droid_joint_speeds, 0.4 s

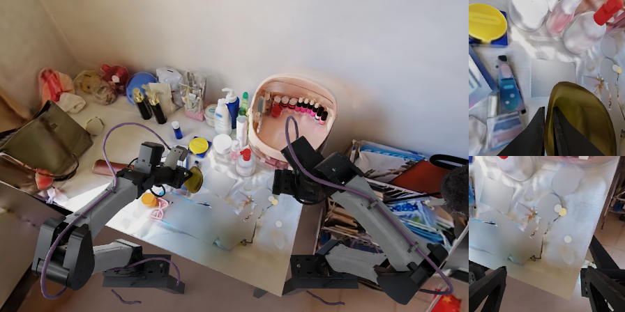R joints 38 67 74 -79 -1 46, 178 -170 240, 24 20 -95, -11 -97 -24, 74. L joints -17 73 41 -21 25 -3, 283 147 127, 40 -56 -72, -48 -80 36, 7. Camera -137 -22 972, 50 1 -86, 1 -100 -1

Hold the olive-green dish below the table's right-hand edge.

[0.39, 0.20, -0.09, 0.31, -0.06, 0.53, 0.49, -0.56, -0.03, -0.02, 0.10, -0.27, -0.31, 1.00]
